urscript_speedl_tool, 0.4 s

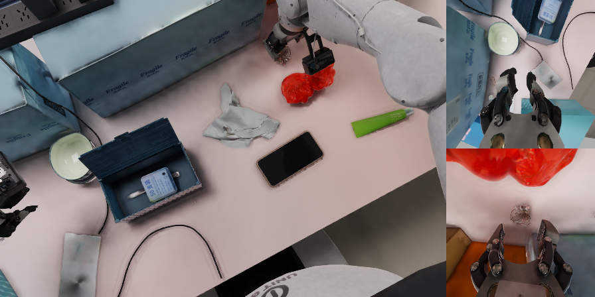R 153 880 420, 0 100 0, -86 0 -51, 71. L -380 711 18, 33 90 28, 65 0 -76, 20. Camera 919, 0 98 17, 100 0 0

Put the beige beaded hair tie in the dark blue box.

speedl(in_tool([-0.001, -0.001, 0.003, 0.00, -0.01, 0.01]), a=5) # right
rq_move(106) # right
speedl(in_tool([0.000, 0.000, 0.000, 0.00, 0.00, 0.00]), a=5) # left
rq_move(212) # left
